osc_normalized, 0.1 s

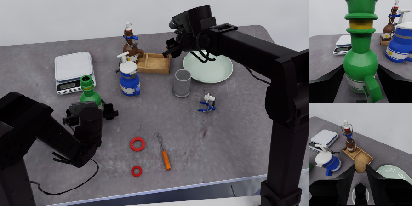R 528 -109 181, 67 41 -62, 53 -85 2, 30. L 396 184 63, 95 12 -29, 10 -99 -6, 70. Camera -117 14 717, 60 -6 -80, -10 -100 0

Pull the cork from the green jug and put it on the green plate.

[0.062, -0.140, -0.073, 0.000, 0.000, 0.000, 1.00, 0.000, 0.000, 0.000, 0.000, 0.000, 0.000, 0.35]
